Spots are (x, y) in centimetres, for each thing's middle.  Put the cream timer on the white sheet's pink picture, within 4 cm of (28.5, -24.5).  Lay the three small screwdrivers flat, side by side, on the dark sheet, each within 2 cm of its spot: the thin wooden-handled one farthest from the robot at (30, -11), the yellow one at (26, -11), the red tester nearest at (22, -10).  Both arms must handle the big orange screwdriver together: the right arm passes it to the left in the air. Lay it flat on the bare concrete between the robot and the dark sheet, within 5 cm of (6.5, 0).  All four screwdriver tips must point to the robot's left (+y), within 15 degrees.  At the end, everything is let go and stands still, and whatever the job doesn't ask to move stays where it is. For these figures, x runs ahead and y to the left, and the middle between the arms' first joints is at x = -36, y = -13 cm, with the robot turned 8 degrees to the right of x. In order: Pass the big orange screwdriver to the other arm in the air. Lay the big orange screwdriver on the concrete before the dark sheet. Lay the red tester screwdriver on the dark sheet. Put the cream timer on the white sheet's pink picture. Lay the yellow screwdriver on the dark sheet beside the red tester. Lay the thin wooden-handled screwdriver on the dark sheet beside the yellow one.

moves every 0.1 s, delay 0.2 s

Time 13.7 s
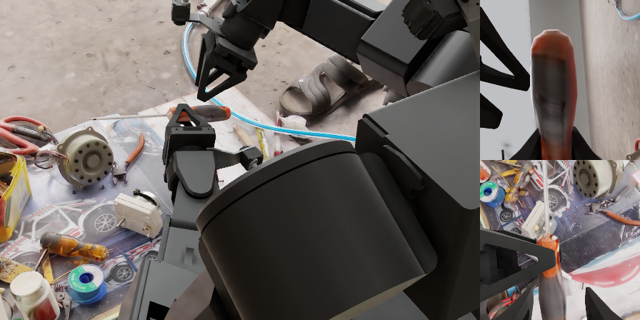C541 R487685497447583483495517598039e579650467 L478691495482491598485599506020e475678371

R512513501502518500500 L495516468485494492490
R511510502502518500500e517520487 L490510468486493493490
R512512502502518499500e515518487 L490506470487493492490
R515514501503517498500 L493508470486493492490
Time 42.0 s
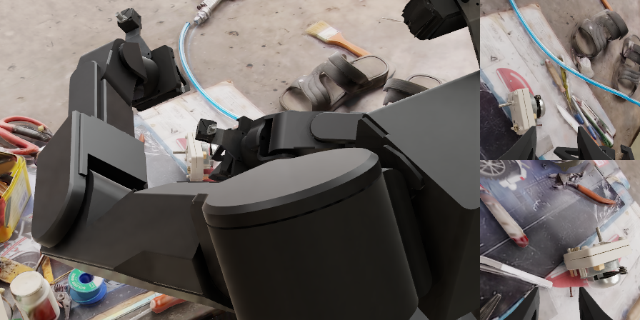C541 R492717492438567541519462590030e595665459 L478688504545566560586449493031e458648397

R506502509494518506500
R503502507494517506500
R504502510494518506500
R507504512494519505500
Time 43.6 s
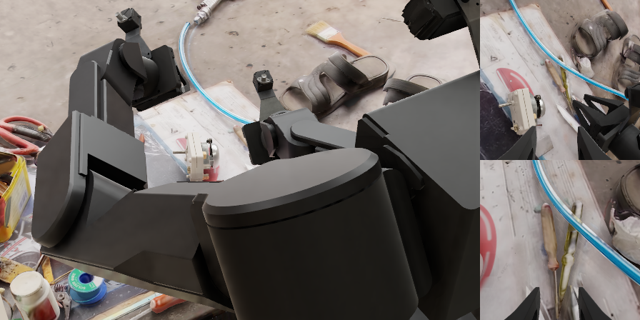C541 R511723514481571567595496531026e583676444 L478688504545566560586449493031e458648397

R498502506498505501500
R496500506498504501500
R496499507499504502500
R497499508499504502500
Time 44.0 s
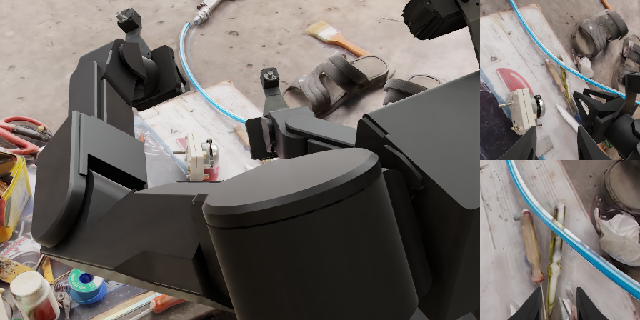C541 R513726517486573567597498523026e580674444 L478688504545566560586449493031e458648397

R497500507498504502500
R497501507499504502500
R495498505499503501500
R494497502
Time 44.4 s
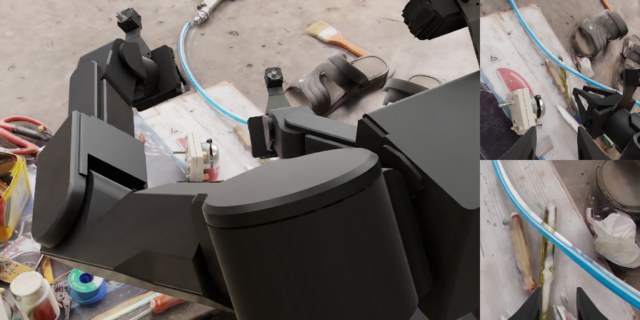C541 R514727519488573567598500518026e578674445 L478688504545566560586449493031e458648397

R493495502
R492495502
R492495501
R494496501
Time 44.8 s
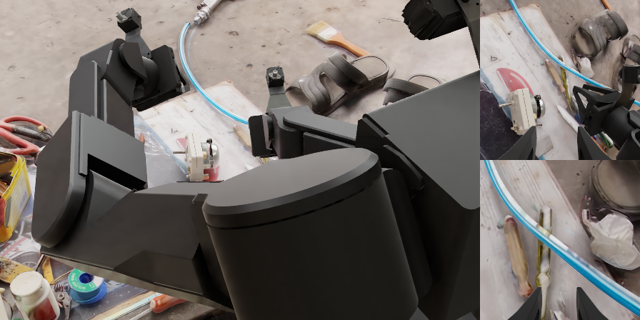C541 R514727520489573567599499517026e577673445 L478688504545566560586449493031e458648397

R498498501
R500500501
hold
hold
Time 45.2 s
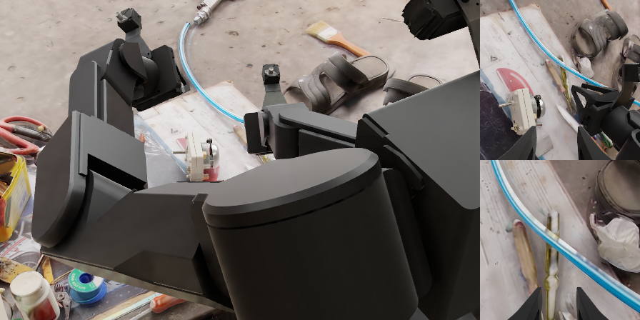C541 R513726520488573567599500517026e576672445 L478688504545566560586449493031e458648397

hold
hold
R498502503
R497503507
R497504511500501500495
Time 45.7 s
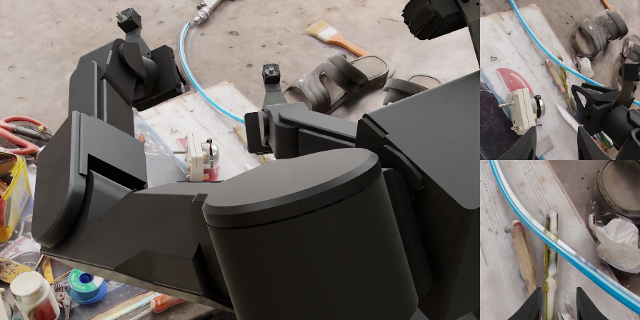C541 R513726520488573567599500517026e575672446 L478688504545566560586449493031e458648397

R497505512500501500495
R498508511499501499495
R499509509
R501510504
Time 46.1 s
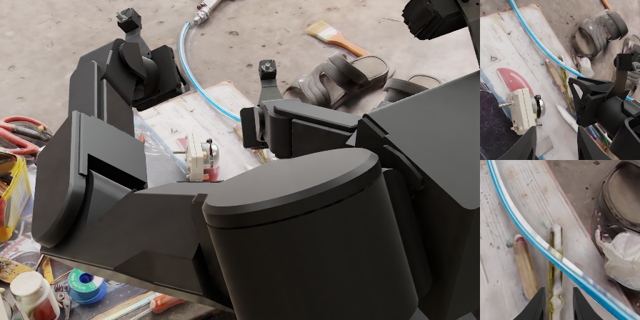C541 R510727525488573568599501516020e571668448 L478688504545566560586449493031e458648397

R503511500
R503512498
R502511498
R500507500
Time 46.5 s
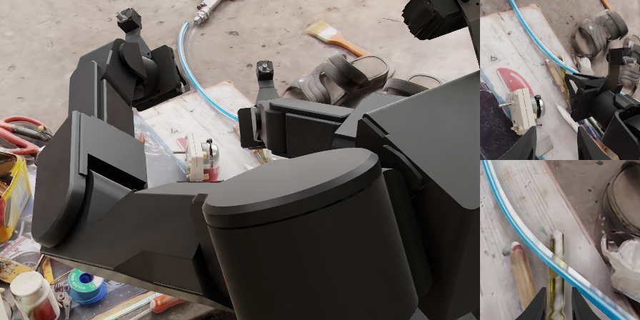C541 R511731526489573567599501516019e568665450 L478688504545566560586449493031e458648397

R500506499
R500504499
R501503499
R500501500500500500495
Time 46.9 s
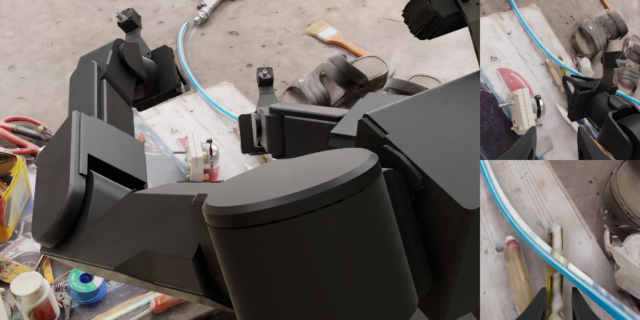C541 R511733526489574567599500515019e567664451 L478688504545566560586449493031e458648397

R499499501501500500495
R499500500500500500493
R499500499500499500494
R500500500500500500495
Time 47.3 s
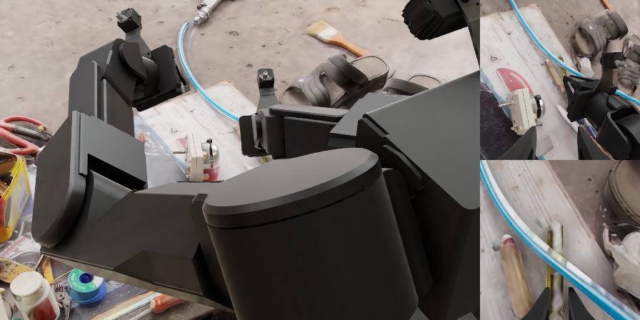C541 R511733526490573567599500515011e567664451 L478688504545566560586449493031e458648397

R501500500500500500495
R501500500500500500495
R501500500500500500495
R501499500498500500506
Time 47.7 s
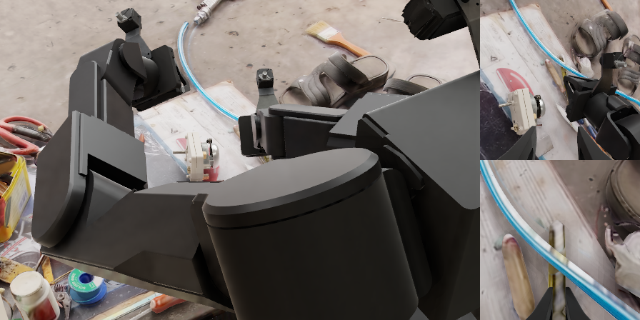C541 R511733526489573567599500515009e566664451 L478688504545566560586449493031e458648397

R501498500497500500500
R501495499494500499500
R502493499492500498500
R504491496493500498500
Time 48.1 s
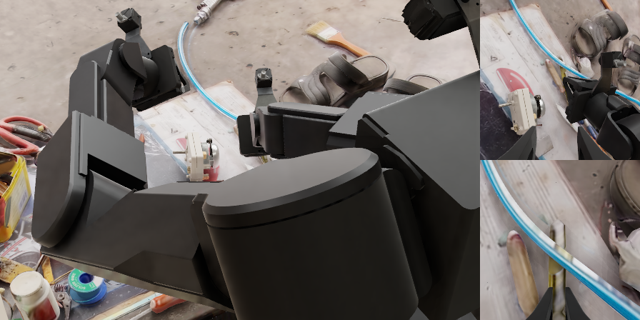C541 R510733524489578562599502515009e567664451 L478688504545566560586449493031e458648397

R506490493493500498500e514503505
R505490488496499499500e519510500
R507497479499498498500
R505498473
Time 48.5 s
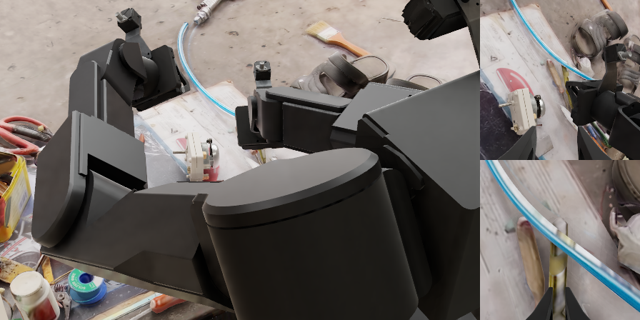C541 R510728521491584553599501515009e570665451 L478688504545566560586449493031e458648397

R502493473
R494480484502498505500
R489474491504498509500
R488477494505498514500
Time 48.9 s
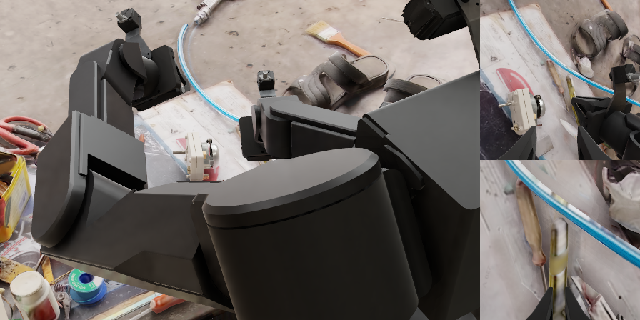C541 R510726511490585551599503515009e575671447 L478688504545566560586449493031e458648397

R487485492505498518500
R490491491504499519500
R491491493503500518500
R489488494504499519500e513512486
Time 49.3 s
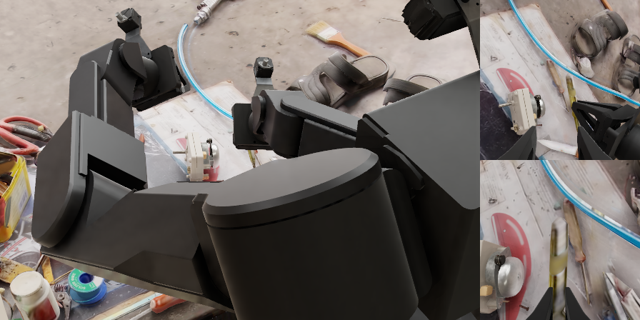C541 R503718509469576557595524520009e580675442 L478688504545566560586449493031e458648397

R486486493504499519500
R488488492505499518500
R490491493503500519500
R488492490503499518500
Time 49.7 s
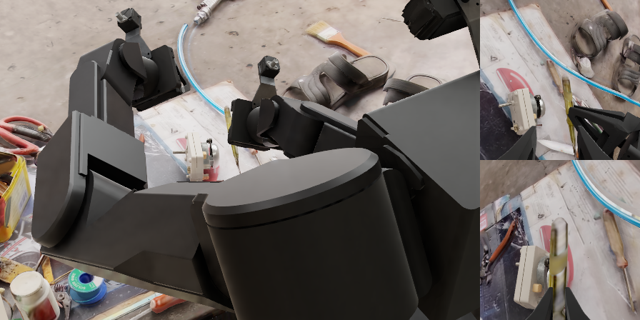C541 R497711508449560562585547524009e583680437 L478688504545566560586449493031e458648397

R484490488503498518500
R483489488503498519500
R485490490503499519500
R487494490502499518500e502503494
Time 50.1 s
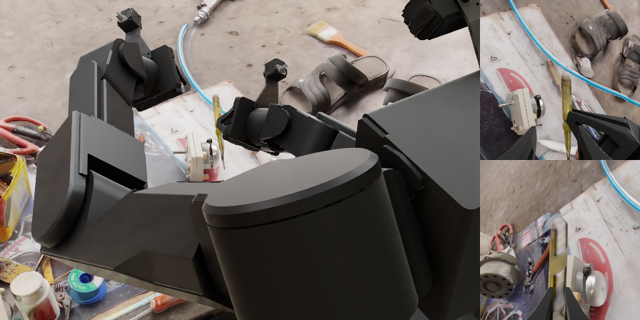C541 R490704506433539563568567530009e585683432 L478688504545566560586449493031e458648397

R487500490501499516500e501501498
R487503490503498514500
R487503490502498515500
R489505492501498511500
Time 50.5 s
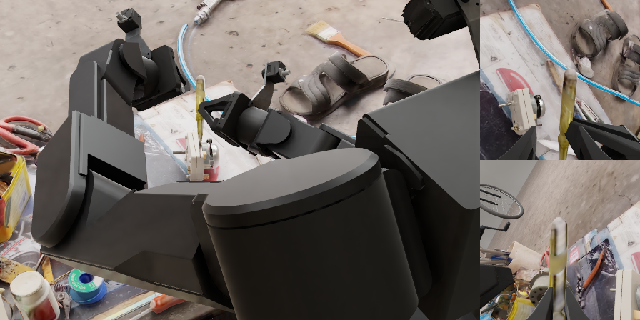C541 R484696504425513564545581537009e584684430 L478688504545566560586449493031e458648397

R489504493500498508500
R495506498499500504500
R498504501e499497506
R498501502e500497506
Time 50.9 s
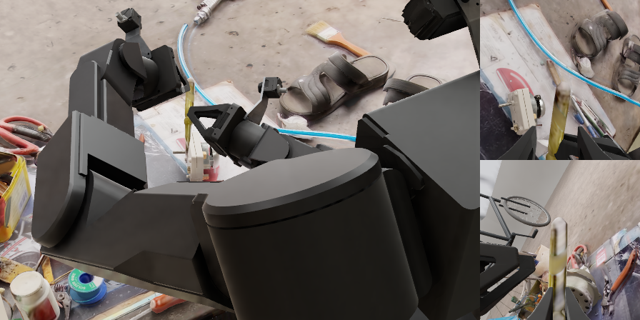C541 R481697500422502563534586539009e583684429 L478688504545566560586449493031e458648397

R496498500
R500499503
R500500503
R501501503
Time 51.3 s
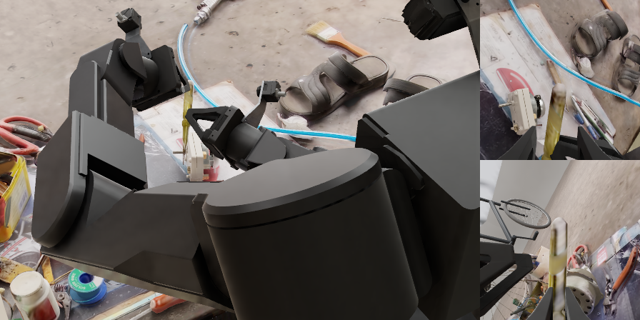C541 R480697500423502564533587537009e582683430 L478688504545566560586449493031e458648397

R501502502
R501502500
hold
hold
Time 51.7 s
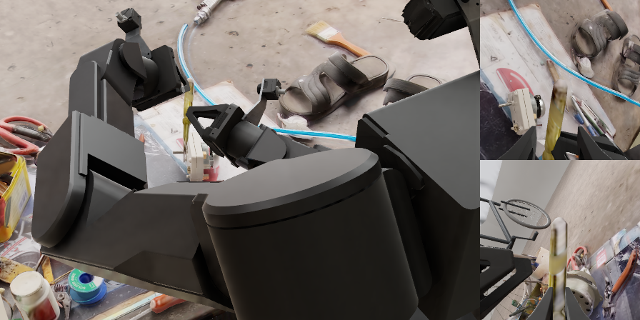C541 R480697501423502564533586538009e583683430 L478688504545566560586449493031e458647397

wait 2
L503505505500501500500
L505510509501503501500
L507513511
L509511508499502501500
